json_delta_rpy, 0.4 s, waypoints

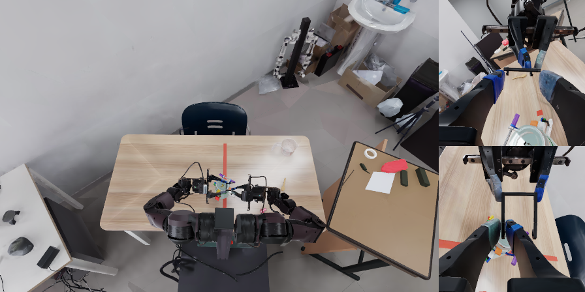R 229 -33 217, 22 92 -32, 84 -1 54, 5. L 240 1 234, -4 -100 4, -85 1 -52, 38. Camera -195 22 1337, 51 1 -86, 2 -100 0

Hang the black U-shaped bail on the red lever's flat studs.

{"right": {"position": {"x": -1.0, "y": -4.9, "z": 2.0}, "grip": 0.20}, "left": {"position": {"x": -0.5, "y": -0.5, "z": 0.7}, "rotation": {"roll": -0.1, "pitch": -0.1, "yaw": -0.1}, "grip": 0.00}}
